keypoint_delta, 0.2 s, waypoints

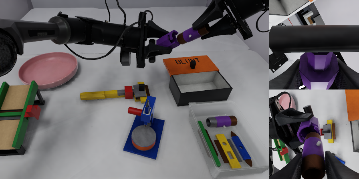R 160 185 419, -69 68 25, 71 70 4, 30. L 89 244 461, 98 18 6, 4 -48 87, 42. Camera 427, 0 67 74, 100 0 0

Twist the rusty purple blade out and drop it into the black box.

R500497501520521499477479498 L496509504500518461503478534
